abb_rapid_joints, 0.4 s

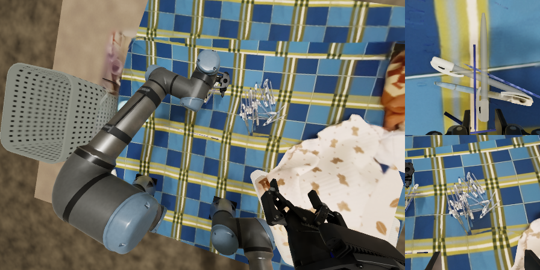R joints -72 -52 -111 -78 80 17, 370 -318 438, 51 -2 -86, -3 -100 0, 88. L joints -102 -128 -82 -62 97 73, 659 7 46, -1 13 -99, -100 -8 0, 31. Camera 465 -113 781, -7 11 -99, 23 -97 -12
T_ROB_R: MoveAbsJ [-72.4,-52.3,-111.1,-77.7,80.5,16.6], vmax, fine, tool0;
T_ROB_R: g_MoveTo 87.6;
T_ROB_L: MoveAbsJ [-102.1,-127.9,-81.6,-62.4,97.3,73.1], vmax, fine, tool0;
T_ROB_L: g_MoveTo 30.5;

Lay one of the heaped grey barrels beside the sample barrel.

T_ROB_L: MoveAbsJ [-101.9,-129.0,-82.7,-60.2,97.2,73.2], vmax, fine, tool0;
T_ROB_L: g_MoveTo 30.7;
